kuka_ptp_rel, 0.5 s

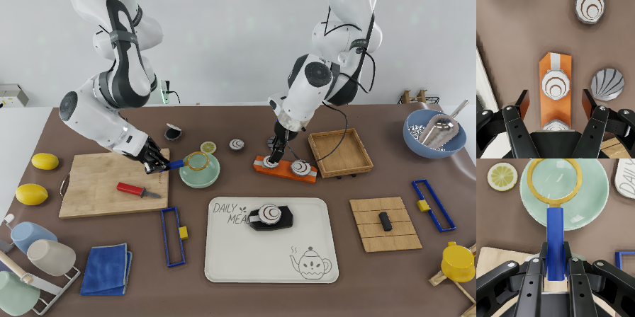R joints 25 2 -20 -128 36 122 -118, 493 -248 96, -11 48 -87, 97 23 0, 20. L joints -16 1 -19 -127 -15 132 84, 448 98 90, -5 -20 -98, -96 27 0, 73. Camera 1044 -44 891, -58 3 -81, 3 100 1

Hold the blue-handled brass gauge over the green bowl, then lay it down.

R: PTP_REL {A1 -0.01, A2 0.66, A3 0.10, A4 -0.31, A5 0.65, A6 0.70, A7 -0.73}
R: GRIP(0.3)
L: GRIP(72.5)
